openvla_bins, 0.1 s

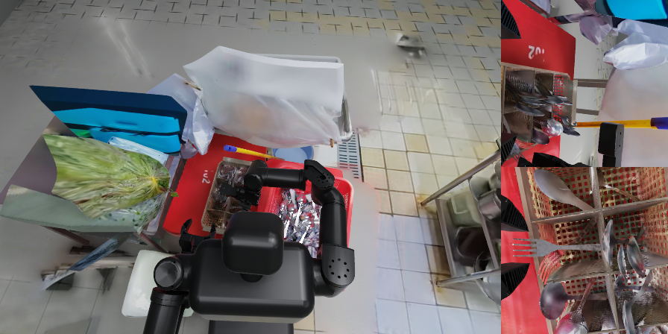R -19 192 1301, -5 37 93, 34 -87 36, 35. L -208 232 1176, 19 -68 71, 98 16 -11, 94. Camera 1386, 0 -50 -87

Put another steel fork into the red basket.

128 130 133 127 128 128 97 128 128 128 128 128 128 255
